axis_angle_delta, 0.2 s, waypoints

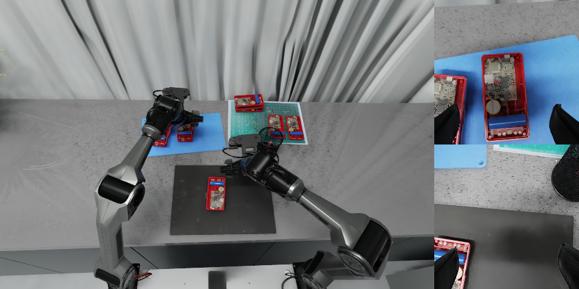R 293 -88 117, 51 4 -86, 12 -99 2, 84. L 496 126 111, 58 -7 -81, -10 -99 2, 80. Camera -95 18 821, 56 -2 -83, -1 -100 2

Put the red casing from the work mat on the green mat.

right position: -2.5 2.8 -1.0; rotation: 0.16 0.94 -0.30 3.7; gripper: 8.4
left position: 0.0 0.0 0.0; rotation: 0.65 0.76 -0.08 0.1
